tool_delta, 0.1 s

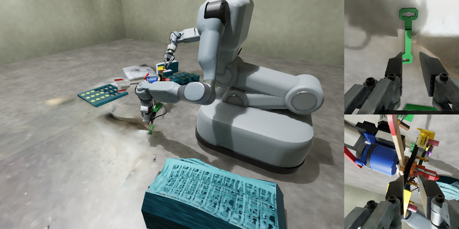R -47 455 1424, -25 62 -74, 96 25 -12, 18. L -143 707 979, 2 96 27, -100 -1 7, 21. Camera 770, 0 54 84, 100 -1 0

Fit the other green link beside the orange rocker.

R517493494496509501501 L500500500500500500499
